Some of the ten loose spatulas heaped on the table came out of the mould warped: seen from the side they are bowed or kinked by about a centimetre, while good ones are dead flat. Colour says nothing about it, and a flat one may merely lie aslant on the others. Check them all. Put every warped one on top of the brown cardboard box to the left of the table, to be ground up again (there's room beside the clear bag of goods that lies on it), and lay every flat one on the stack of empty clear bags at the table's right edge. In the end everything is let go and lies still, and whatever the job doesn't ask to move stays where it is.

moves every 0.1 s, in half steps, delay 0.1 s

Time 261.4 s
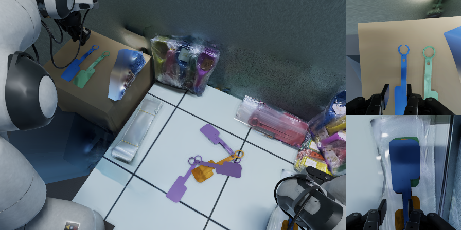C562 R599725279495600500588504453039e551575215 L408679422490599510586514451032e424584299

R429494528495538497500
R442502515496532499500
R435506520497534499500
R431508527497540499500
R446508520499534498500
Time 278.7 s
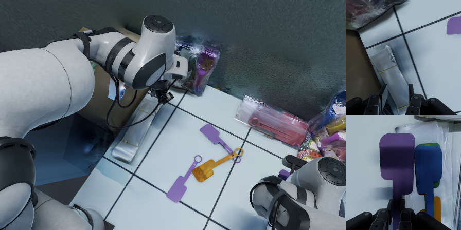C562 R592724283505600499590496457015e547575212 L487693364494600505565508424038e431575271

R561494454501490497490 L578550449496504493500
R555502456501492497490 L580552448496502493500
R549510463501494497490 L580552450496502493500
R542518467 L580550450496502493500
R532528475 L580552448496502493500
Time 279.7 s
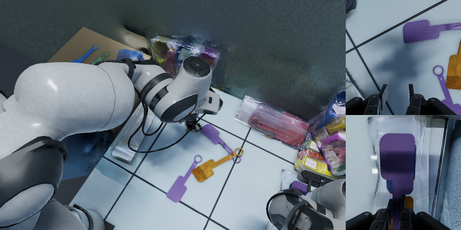C562 R603729274505600501592496461015e552575214 L512710345497600503556504417038e440578277

R511520494 L581550452496504495500
R511514496 L584550455496504495500
R511508496 L583548457497504497500
R512506498497500499519 L583550457497504497500
R512506498497500499519 L583550459497504499500
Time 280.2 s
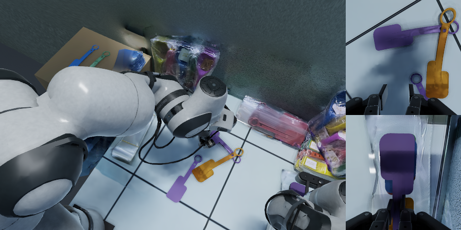C562 R603731274505600501592495461015e553576217 L524719335499600501552501415038e447581282

R512506498497500499519 L580550462499504498500
R512500498497500499507 L582552462499504498500
R510492499 L584552461499504498500
R507486502 L576550464497504499500
R505466503 L570544470
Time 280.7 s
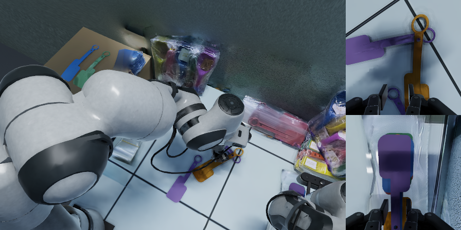C562 R604731273506600501592495460033e553576216 L537727326500600499547500412038e455585286

R501452502 L558536478
R499440498 L550530485
R497444497 L535520492
R494442496 L525512498
R491448492 L516508503
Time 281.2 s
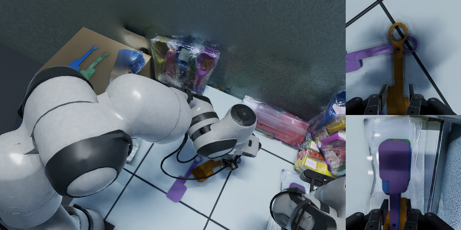C562 R605726275506600500592495462033e551575213 L544732322500600498546498411038e460589289

R493452492 L513504506
R493454492 L511504507
R493456492 L510504505
R495456491 L508506504
R495456491 L503504503
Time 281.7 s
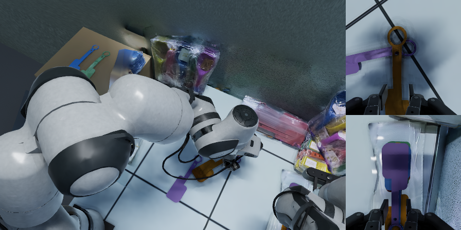C562 R605722275505600501592495462033e549575208 L545732322500600499548499412038e461590289

R495460491 L501504502
R495466491
R494472489
R494478489
R494480489
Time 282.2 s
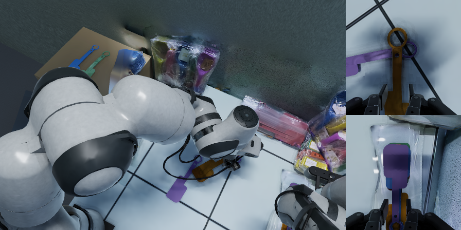C562 R605719275505600500592495462033e547574205 L545733322500600499548499412038e462590289

R496480493
R496484495
R497490497
R497498499
R496504499
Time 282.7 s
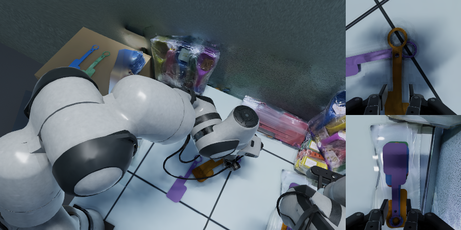C562 R605716274506600500592494461033e545574202 L545733322500600499548499412038e462590289

R496508499
R496508499
R497508499
R500506500
R501504502
